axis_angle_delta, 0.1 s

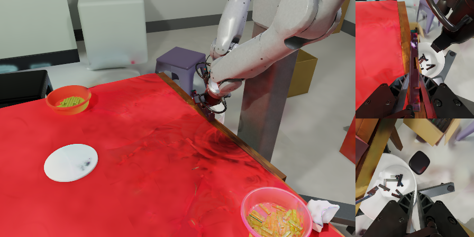R -1 -258 -35, -1 -11 -99, -87 -49 6, 3. L 117 -161 25, -8 -53 -84, -99 16 0, 21. Camera 682 623 683, -39 -70 -59, -87 49 0

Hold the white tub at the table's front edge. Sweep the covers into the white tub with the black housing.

right position: 0.0 0.0 0.0; gripper: 0.0
left position: -0.3 0.1 0.1; rotation: 0.00 0.16 -0.99 1.9; gripper: 1.6
